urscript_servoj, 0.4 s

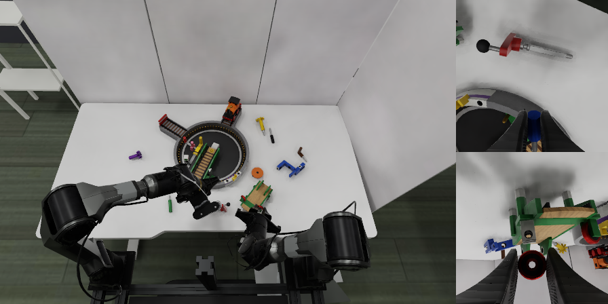R joints 86 91 -25 -60 61 -23, 171 -159 87, 74 -19 -65, 35 93 14, 23. L joints -56 95 -59 7 42 96, 215 24 112, 19 -20 -96, -40 88 -26, 10. Camera -106 -36 939, 51 -2 -86, 1 -100 3
servoj([1.5033, 1.5933, -0.4446, -1.0503, 1.0652, -0.3982]) # right
rq_move(196) # right
servoj([-0.9697, 1.6602, -1.0333, 0.1223, 0.7345, 1.6678]) # left
rq_move(230) # left

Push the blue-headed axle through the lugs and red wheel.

rq_move(255) # right
servoj([-0.9815, 1.6876, -1.2216, 0.0140, 0.8079, 1.3834]) # left
rq_move(255) # left
